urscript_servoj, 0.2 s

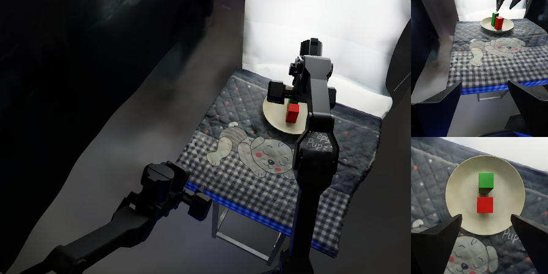R joints -25 132 123 -61 0 1, 479 -475 115, 31 -16 -94, -44 -90 1, 72. L joints -47 97 52 12 2 1, 313 -99 118, 54 -64 -55, -76 -65 1, 71. Camera -123 -13 959, 55 -16 -82, -28 -96 0
servoj([-0.4355, 2.2983, 2.1518, -1.0731, 0.0072, 0.0132]) # right
rq_move(41) # right
servoj([-0.8204, 1.6967, 0.9080, 0.2081, 0.0431, 0.0153]) # left
rq_move(45) # left

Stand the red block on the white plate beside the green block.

servoj([-0.4333, 2.2371, 2.1383, -1.1218, 0.0084, 0.0162]) # right
rq_move(42) # right
rq_move(42) # left
